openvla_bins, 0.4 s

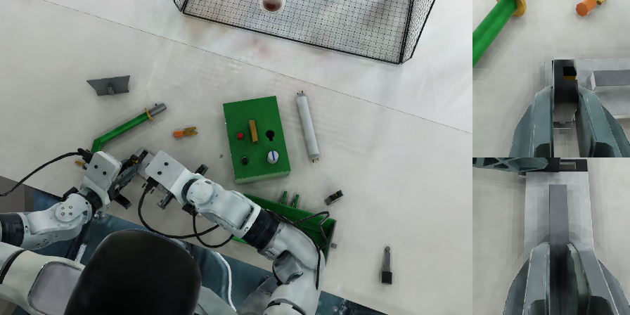R -140 40 892, -58 -20 79, 56 -80 22, 12. L -208 15 893, 51 -54 67, 81 57 -16, 12. Camera 889, -1 -28 -96

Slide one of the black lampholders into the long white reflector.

128 128 128 128 131 130 0 131 125 129 133 130 121 0
